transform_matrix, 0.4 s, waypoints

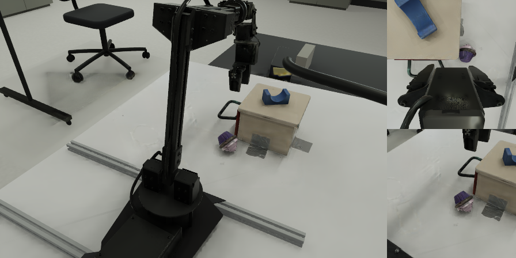R 320 7 162, -13 -10 -99, -99 -5 13, 50. Camera -289 -205 497, 70 39 -60, 49 -87 1
matrix: 0.067 -0.989 -0.128 0.320 -0.993 -0.055 -0.100 0.007 0.092 0.134 -0.987 0.162; gripper: 0.050

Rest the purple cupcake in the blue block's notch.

matrix: -0.123 -0.971 -0.207 0.281 -0.975 0.157 -0.155 0.034 0.183 0.183 -0.966 0.105; gripper: 0.051
